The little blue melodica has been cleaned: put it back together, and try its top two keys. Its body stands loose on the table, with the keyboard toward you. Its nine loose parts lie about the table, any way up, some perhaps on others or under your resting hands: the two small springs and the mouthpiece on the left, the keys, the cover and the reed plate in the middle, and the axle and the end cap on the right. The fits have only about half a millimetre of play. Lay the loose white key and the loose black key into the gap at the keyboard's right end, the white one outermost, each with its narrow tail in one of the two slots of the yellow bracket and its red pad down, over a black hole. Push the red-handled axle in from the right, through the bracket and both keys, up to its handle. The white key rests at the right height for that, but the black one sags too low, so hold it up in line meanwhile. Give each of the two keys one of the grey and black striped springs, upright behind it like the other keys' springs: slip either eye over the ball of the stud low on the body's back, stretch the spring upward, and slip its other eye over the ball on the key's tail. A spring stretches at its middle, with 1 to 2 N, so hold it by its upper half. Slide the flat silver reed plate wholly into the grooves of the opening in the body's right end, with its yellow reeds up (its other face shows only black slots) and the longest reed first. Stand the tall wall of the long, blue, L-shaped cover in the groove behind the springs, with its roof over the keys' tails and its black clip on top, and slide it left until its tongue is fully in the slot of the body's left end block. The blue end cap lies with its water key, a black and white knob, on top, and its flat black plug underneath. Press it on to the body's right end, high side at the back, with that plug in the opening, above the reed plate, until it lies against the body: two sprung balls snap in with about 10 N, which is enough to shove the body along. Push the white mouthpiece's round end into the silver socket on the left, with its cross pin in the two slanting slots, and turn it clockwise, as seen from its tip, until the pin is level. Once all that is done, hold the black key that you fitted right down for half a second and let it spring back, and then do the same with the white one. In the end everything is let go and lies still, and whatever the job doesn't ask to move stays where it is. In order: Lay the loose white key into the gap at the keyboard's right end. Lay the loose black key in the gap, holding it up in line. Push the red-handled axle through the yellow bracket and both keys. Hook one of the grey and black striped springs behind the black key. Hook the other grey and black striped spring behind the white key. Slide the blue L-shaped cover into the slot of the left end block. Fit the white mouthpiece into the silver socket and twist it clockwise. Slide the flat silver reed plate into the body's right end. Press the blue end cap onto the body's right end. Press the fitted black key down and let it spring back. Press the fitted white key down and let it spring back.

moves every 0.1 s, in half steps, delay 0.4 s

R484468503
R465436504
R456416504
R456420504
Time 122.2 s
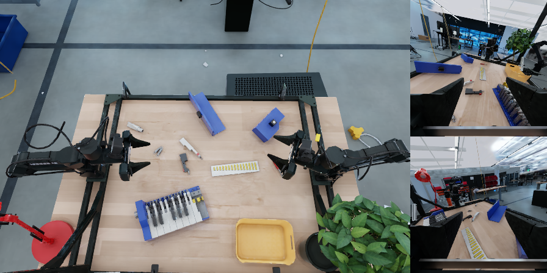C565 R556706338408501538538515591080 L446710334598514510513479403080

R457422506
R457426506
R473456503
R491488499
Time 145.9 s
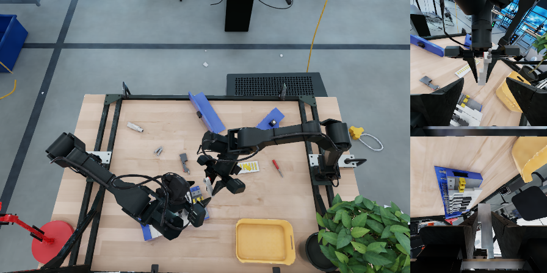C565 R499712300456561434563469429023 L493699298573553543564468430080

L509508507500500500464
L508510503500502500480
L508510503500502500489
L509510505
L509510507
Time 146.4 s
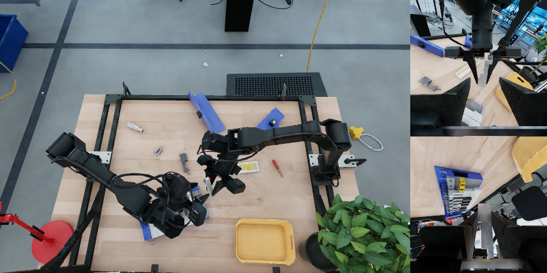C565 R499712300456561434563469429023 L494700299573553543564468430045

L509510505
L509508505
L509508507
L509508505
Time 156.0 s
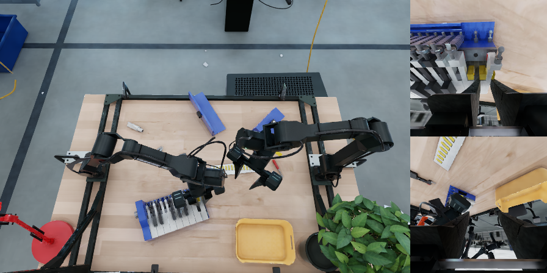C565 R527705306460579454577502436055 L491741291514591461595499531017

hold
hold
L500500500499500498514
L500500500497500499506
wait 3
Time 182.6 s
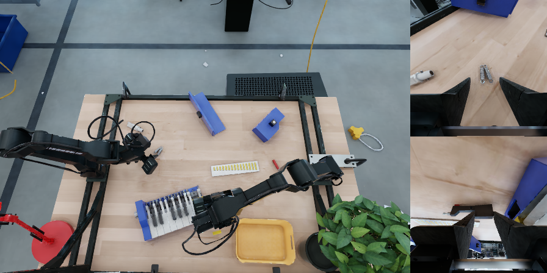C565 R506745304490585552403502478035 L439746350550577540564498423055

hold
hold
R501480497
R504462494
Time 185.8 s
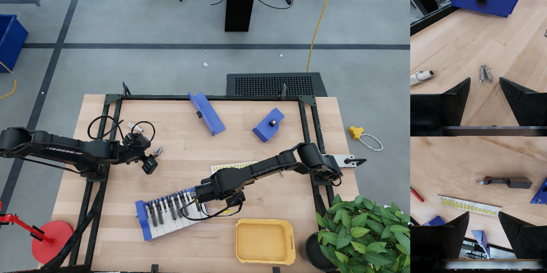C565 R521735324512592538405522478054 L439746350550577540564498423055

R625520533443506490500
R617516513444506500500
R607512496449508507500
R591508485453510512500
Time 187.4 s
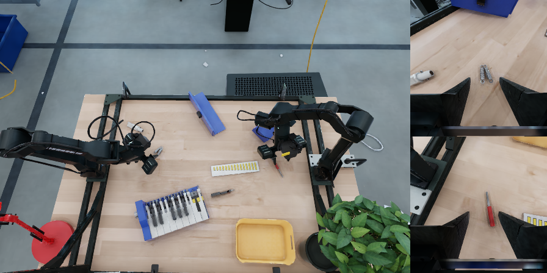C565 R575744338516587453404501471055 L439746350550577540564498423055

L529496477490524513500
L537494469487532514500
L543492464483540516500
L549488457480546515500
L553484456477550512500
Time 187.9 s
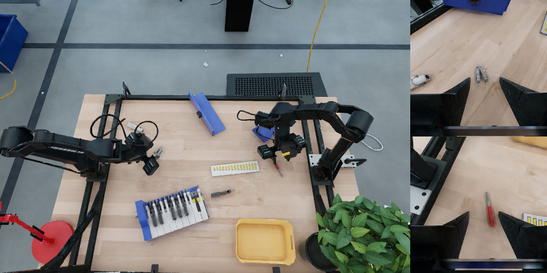C565 R575744338516587453404501471055 L443745348549581532556499417055

L555480455475552508500
L559476455472552506500
L560472457470552502500
L562468462470550496500
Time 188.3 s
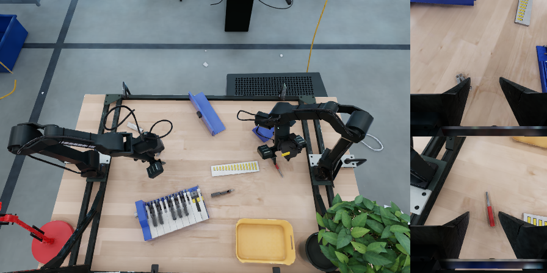C565 R575744338516587453404501471055 L452742340546589506530491405055

L560466468469548489500
L557464471468544486500
L554462479469538483500
L550462485470534480500
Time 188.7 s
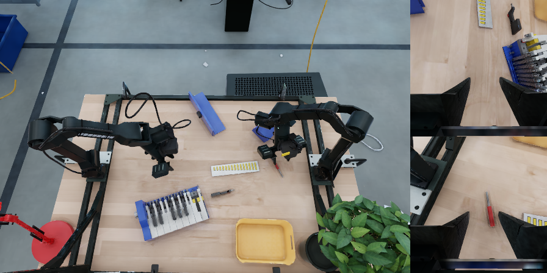C565 R575744338516587453404501471055 L465737332540587472495471404055

L544464492473528479500
L537468495477522482500
L530476498482516484500
L522480501486512487500
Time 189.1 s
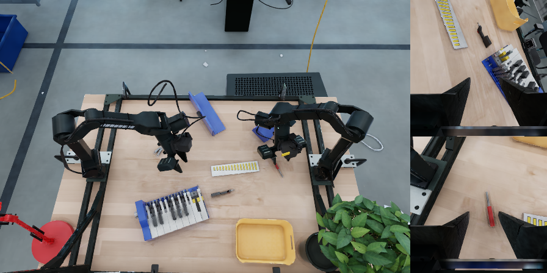C565 R575744338516587453404501471055 L477730327538573443466454418055

L514488503492506491500
L506496499
hold
hold
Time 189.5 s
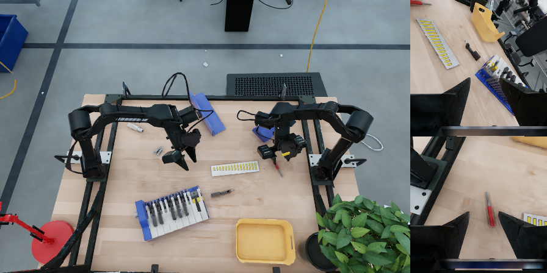C565 R575744338516587453404501471055 L483725327538559429451448430055

hold
hold
hold
L501502497502504499500
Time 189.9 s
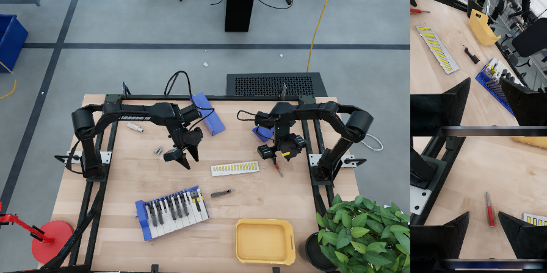C565 R575744338516587453404501471055 L484725327539558428449448431055

L514506492506512493500
L530514483513522484500
L542522476518532477500
L549530468520540472500
L553536462521544467500
L553540456522546465500
L549542453522546465500
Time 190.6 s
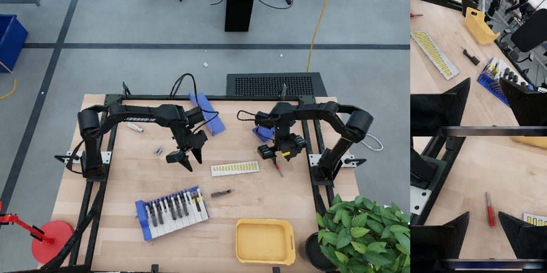C565 R575744338516587453404501471055 L489727324534559427436458436055

L543542453519544468500
L535540459514540472500
L525532467510530478500
L515520478508518488500
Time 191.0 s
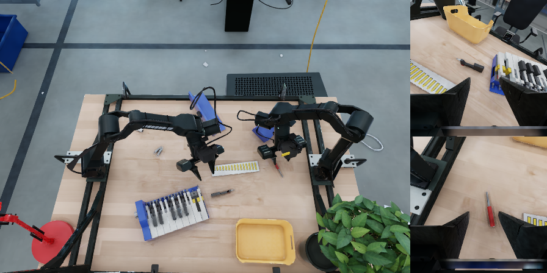C565 R575744338516587453404501471055 L500735315525563426411484456055

L507508491505506496500
hold
hold
hold
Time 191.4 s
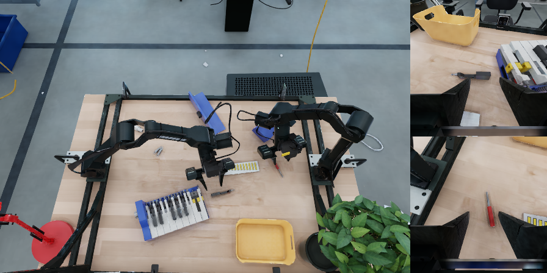C565 R575744338516587453404501471055 L505742308518565427403500476055

hold
hold
hold
hold
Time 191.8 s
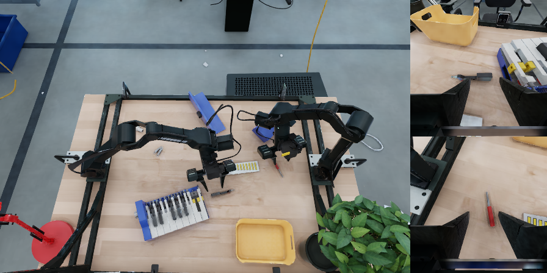C565 R575744338516587453404501471055 L506742308518566427403501477055

hold
L498508496
L499516494498500501500
L502516488
L503514486
L502512488
L499506494
L500506496
L501506493
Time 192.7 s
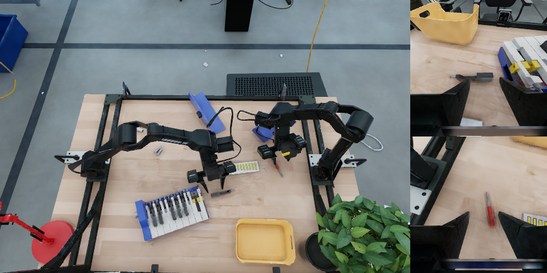C565 R575744338516587453404501471055 L506745306518566427403501477055

L501508491
L501508491
L501510493
L501506497
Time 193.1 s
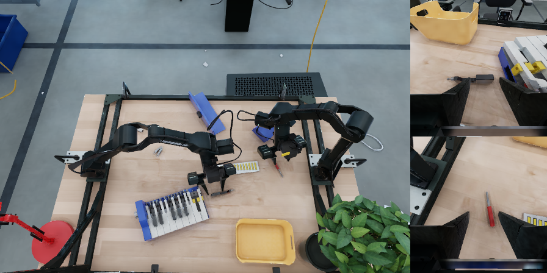C565 R575744338516587453404501471055 L506746305518566427403501477055

hold
L497502499500500500469
L497502499500500500469
L500502500500500500481
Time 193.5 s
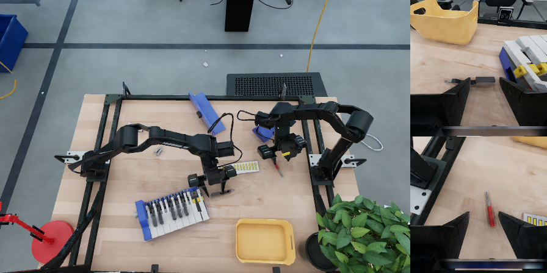C565 R575744338516587453404501471055 L506747304518566427403501477055

L501500502500500500491
L500500500500500500491
L500500500500500500491
hold
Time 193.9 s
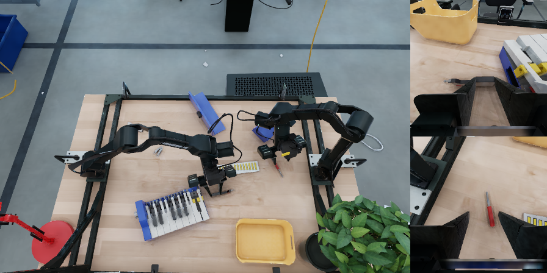C565 R575744338516587453404501471055 L506747304518566427403501477035

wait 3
L500480500
L500460500
L498442494500490500490
L493436494500480500490
L490444491498468501490
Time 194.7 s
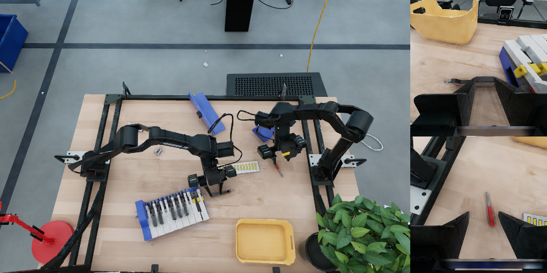C565 R575744338516587453404501471055 L506747304518566427403501477035

L489454489498462501490
L489464489497460499490
L486470487500460500490
L486472488500460500490
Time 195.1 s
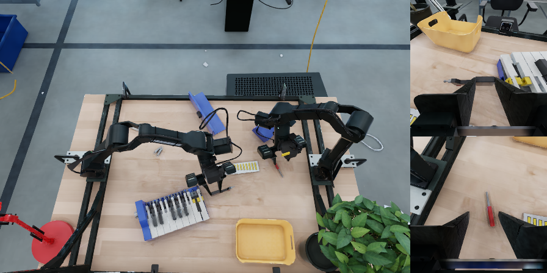C565 R575744338516587453404501471055 L505734303527566429406501465035

L486476488498460501490
L487480490498460501490
L487484490498460501490
L489486489498458501490
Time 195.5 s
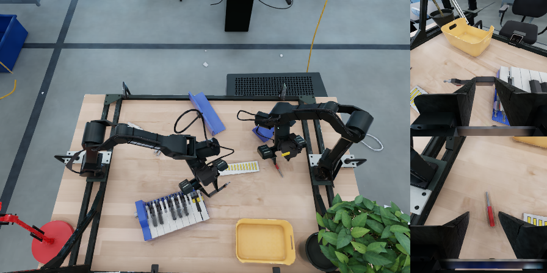C565 R575744338516587453404501471055 L502728301545566440420501440035

L487486490499458498490
L486488488499460498490
L487492490498460501490
L485494489496458502490
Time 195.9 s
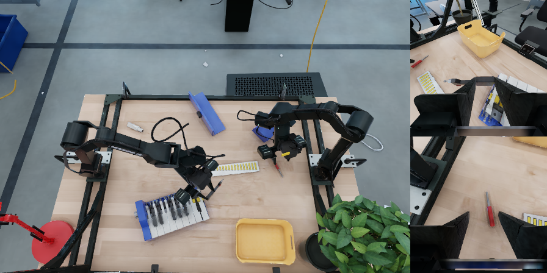C565 R575744338516587453404501471055 L500725299560566455440500420035

L485496491498458501490
L485500491498460501490
L485500491498460501490
L485504491498458501490
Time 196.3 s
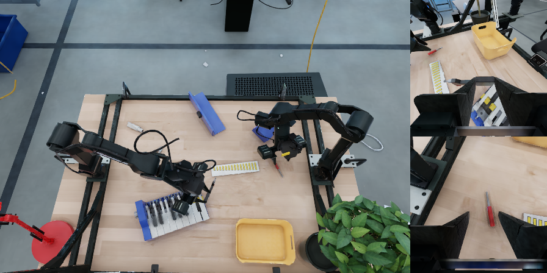C565 R575744338516587453404501471055 L496723296571566473464500407035

L485506489498458501490
L485514491498460501490
L485518491500460500490
L488522492500468500490
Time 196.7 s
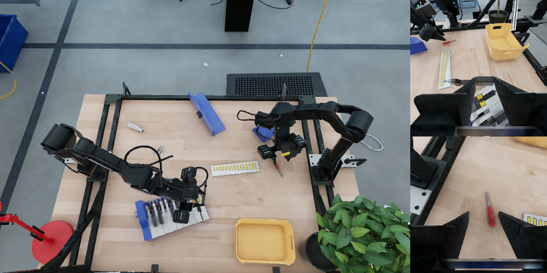C565 R575744338516587453404501471055 L493723294575565494492500400035

L493518494500480500490
L495516498500488500490
L497512499498490501490
L497512497498492501490
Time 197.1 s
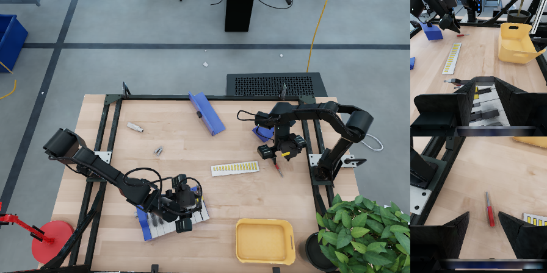C565 R575744338516587453404501471055 L490726292574565514519500402035

L499508498500492500490
L497510499500492500490
L497510497500492500490
L499508498500494500490
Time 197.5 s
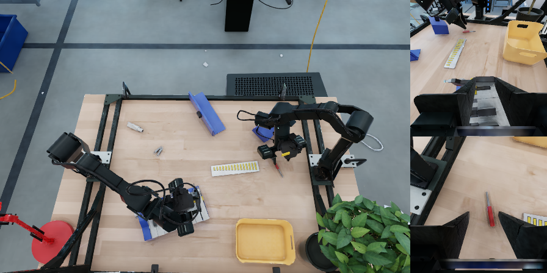C565 R575744338516587453404501471055 L489729292573566519525500403035

L499506498
hold
hold
hold
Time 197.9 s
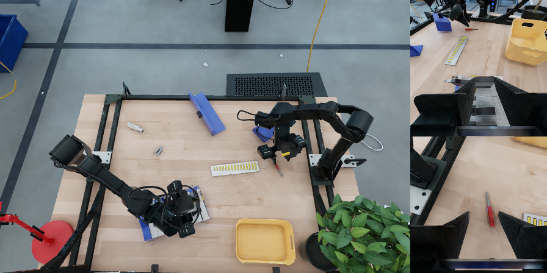C565 R575744338516587453404501471055 L489731291572566523530501405035

L501504502
L499508503
L498510501
L498510501
L500510500
L500510500499498498490
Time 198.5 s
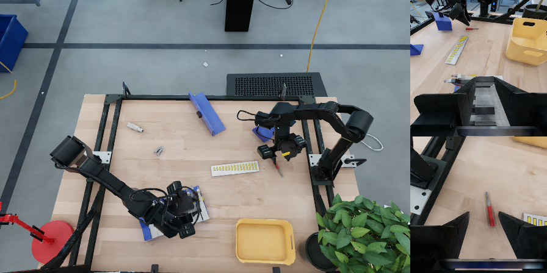C565 R575744338516587453404501471055 L488732291572566523530501405035

L499508503
L499508503
L498510501
L499508498
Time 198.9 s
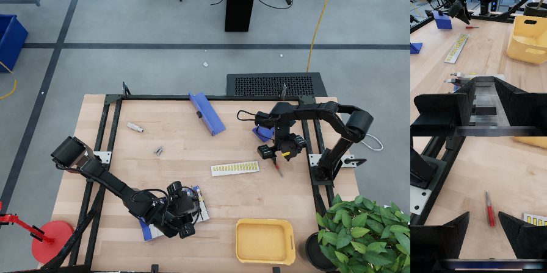C565 R575744338516587453404501471055 L488734292572566523531501405035

L500510500
L500510500
L500510500
L499510498
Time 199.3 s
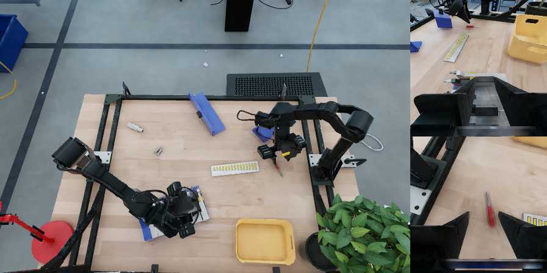C565 R575744338516587453404501471055 L488735292572565524531500405035

L500506500
hold
hold
hold
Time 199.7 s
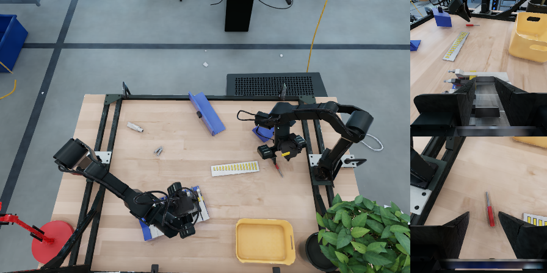C565 R575744338516587453404501471055 L488737292572565524531500405035

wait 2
R494502502500496500478
R487506506500492500478
R485508506500490500487
R491506504500494500500
R491504504502494499500
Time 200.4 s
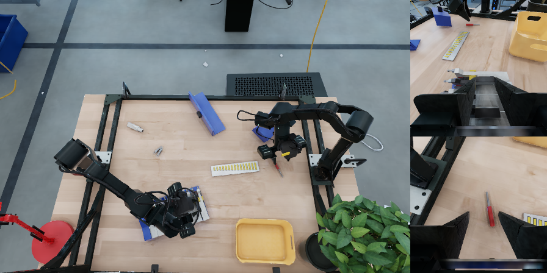C565 R574744338516587453404501470047 L488737292572565524531500405035

R489506505500494500500
R489506505500494500500
R492506506500494500500
R493504503500494500500
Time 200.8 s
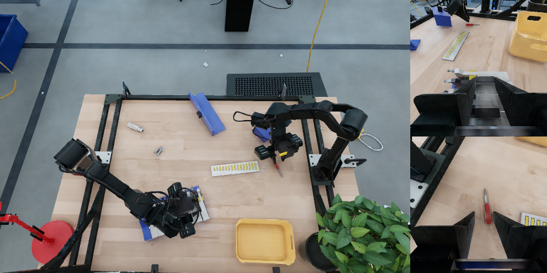C565 R572745339518587454406501465033 L488737292572565524531500405035

R494504502
R496506500
R498506496500498500500
R501508497
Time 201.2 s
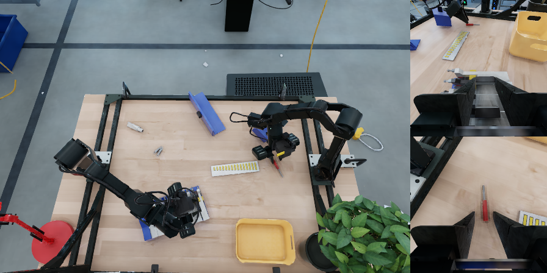C565 R570746340520587455408501461033 L488737292572565524531500405035

R501508497499498498500
R499508498
R499504498
R501506497
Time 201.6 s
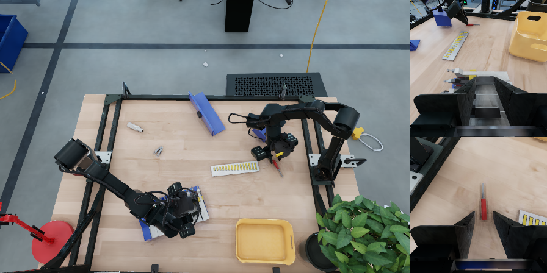C565 R569747340520587455408501460033 L488737292572565524531500405035

R502508495
R502508495
R503508497
R503506497
